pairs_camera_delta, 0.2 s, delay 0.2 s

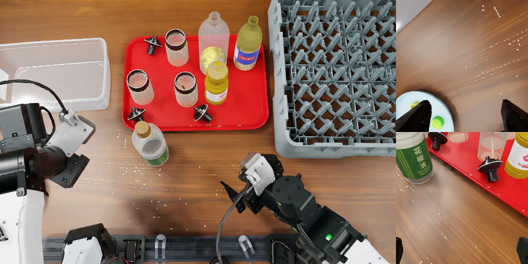R 96 91 781, -59 -41 69, 71 -67 21, 94. L -281 54 720, -6 -1 100, 85 53 6, 60. Camera 889, -2 -31 -95

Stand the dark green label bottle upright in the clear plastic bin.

R: position x=-5 y=-16 z=-29 rotation rx=+4.3 ry=-3.3 rz=+1.2 grip=+1 | L: position x=+0 y=-1 z=+1 rotation rx=-0.1 ry=+0.4 rz=+0.0 grip=+1
